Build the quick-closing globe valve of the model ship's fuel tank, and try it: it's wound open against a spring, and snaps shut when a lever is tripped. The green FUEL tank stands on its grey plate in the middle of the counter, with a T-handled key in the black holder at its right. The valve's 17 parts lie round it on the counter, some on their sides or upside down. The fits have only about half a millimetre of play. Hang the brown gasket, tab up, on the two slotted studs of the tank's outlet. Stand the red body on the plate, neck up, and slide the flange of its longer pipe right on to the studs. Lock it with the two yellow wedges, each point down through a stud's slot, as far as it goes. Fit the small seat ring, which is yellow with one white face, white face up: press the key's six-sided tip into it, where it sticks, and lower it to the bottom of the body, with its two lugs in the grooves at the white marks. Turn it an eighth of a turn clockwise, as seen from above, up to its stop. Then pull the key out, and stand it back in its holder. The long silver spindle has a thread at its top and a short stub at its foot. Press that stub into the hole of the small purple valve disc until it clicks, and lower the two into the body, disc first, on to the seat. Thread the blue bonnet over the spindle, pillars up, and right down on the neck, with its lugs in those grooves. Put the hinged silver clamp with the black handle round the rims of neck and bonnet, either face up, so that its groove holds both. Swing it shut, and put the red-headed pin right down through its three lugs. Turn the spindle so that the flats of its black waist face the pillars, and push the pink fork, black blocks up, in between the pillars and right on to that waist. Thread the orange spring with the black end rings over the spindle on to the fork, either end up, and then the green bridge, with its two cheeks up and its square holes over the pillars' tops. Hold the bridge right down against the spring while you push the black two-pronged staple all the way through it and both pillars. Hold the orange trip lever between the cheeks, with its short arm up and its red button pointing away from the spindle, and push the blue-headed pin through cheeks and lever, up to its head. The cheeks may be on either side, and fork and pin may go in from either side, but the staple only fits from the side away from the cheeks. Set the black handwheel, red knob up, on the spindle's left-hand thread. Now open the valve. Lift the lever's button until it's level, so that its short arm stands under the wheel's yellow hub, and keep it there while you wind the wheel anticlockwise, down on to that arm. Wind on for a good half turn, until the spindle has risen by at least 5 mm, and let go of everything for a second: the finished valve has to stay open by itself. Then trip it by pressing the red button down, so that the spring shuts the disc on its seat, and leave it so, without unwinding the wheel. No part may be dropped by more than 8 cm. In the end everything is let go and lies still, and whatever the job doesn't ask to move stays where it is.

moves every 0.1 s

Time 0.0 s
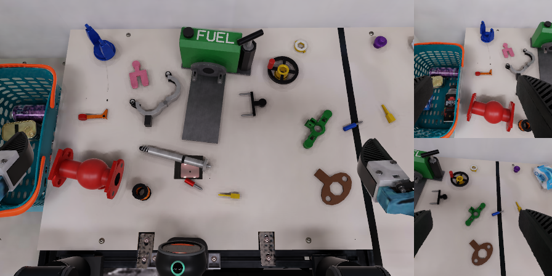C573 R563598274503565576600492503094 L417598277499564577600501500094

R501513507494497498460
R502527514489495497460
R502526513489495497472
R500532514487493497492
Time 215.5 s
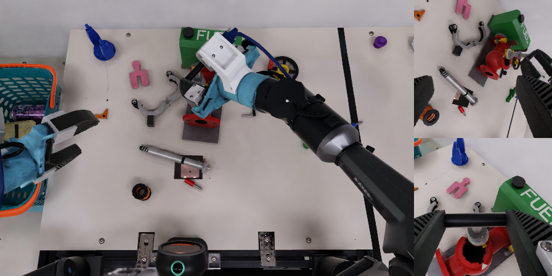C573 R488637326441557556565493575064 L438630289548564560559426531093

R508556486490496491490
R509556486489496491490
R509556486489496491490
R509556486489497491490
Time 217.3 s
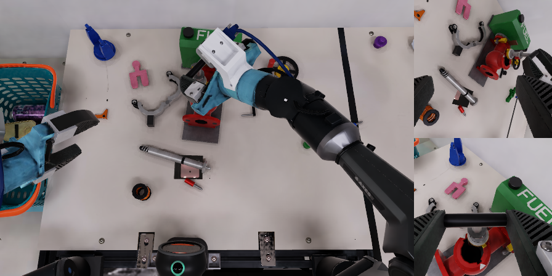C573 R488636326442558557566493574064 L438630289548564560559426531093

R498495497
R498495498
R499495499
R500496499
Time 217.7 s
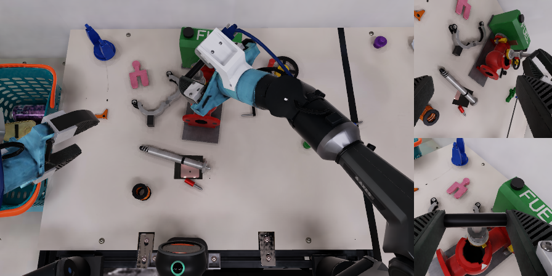C573 R488635326441559556565493575064 L438630289548564560559426531093

R500496500
R500498500
hold
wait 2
R503501497
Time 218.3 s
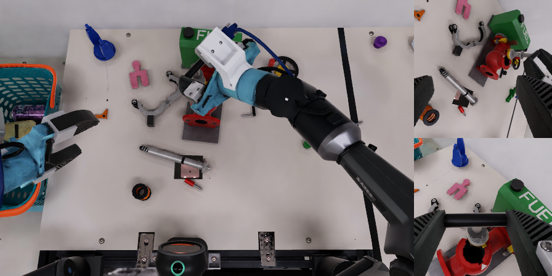C573 R488634326441558556565493576064 L438630289548564560559426531093

R505501495499499499490
R506503493498498498490
R506506491496498498490
R508508491496498497490
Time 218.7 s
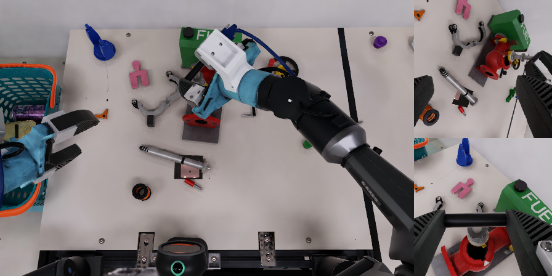C573 R488633323440559554563493578064 L438630289548564560559426531093

R510508492496499497490
R509508494497500498490
R508508497497501498490
R506508498
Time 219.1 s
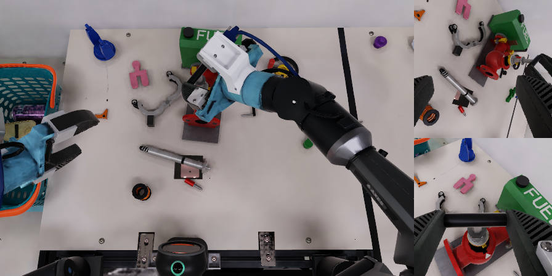C573 R489634322440561552561493579064 L438630289548564560559426531093

R505507499
R505506500
R504505500
R503505500
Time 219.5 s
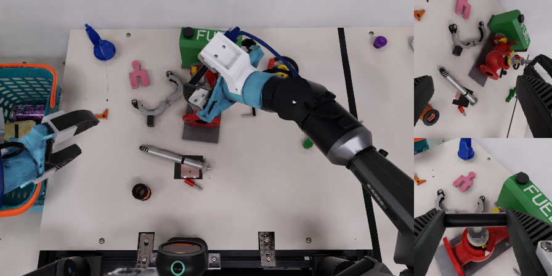C573 R490634322441562552562493578064 L438630289548564560559426531093

R503504500
R502503500
R501502500
hold
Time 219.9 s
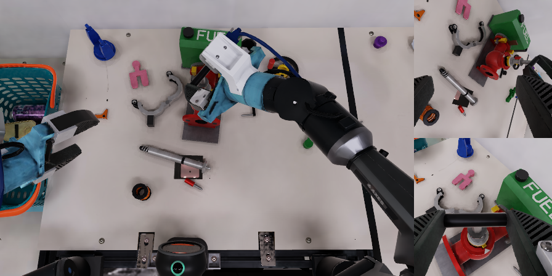C573 R490635321441562552562494578064 L438630289548564560559426531093

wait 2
R500505500500500501490
R501509501
R501512501
R500512503
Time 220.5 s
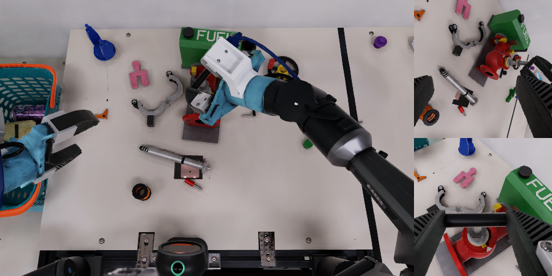C573 R491637321440562551562495578064 L438630289548564560559426531093

R500514504
R500518503
R500520502
R500521501
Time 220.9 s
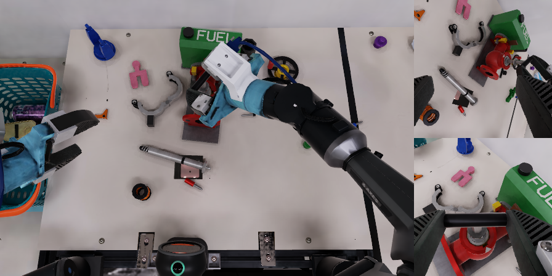C573 R491640321441561552562494578064 L438630289548564560559426531093

R499519501
R499520501
R499520501
R499519501
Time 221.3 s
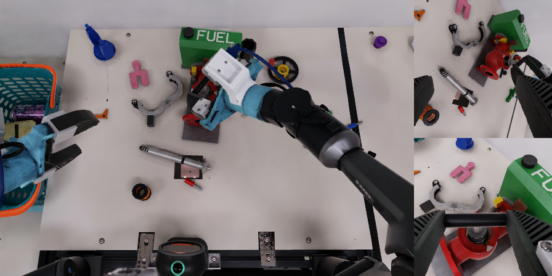C573 R491645321441561552562494578064 L438630289548564560559426531093

R499518501
R499516501
R499514501
R499514501
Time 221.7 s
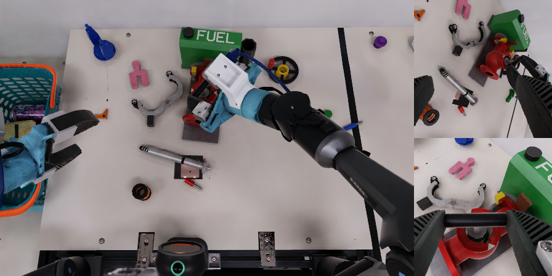C573 R491648321440561552562494578064 L438630289548564560559426531093

R499514501
R499514501
R499511501
R499508501
